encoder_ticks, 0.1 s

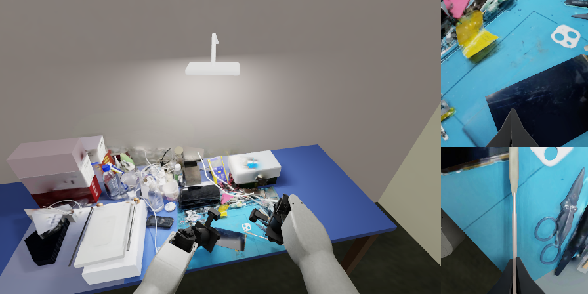R joints -19 -3 12 75 75 -36 87, 620 -119 42, 8 14 -99, 90 -43 2, 3. L joints 12 17 -23 -79 4 34 24, 653 92 25, 58 -46 -67, -61 -79 0, 0. Torso joints -240. Base. Camera 155 60 807, 81 2 -59, 2 -100 -1
1827,2010,2190,2905,2898,1635,3035,3,2182,2238,1788,1152,2093,2429,2319,0,-240,0,0,2048

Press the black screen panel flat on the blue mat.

1812,2000,2209,2897,2909,1658,3053,0,2182,2236,1787,1158,2092,2423,2319,0,-240,0,0,2048
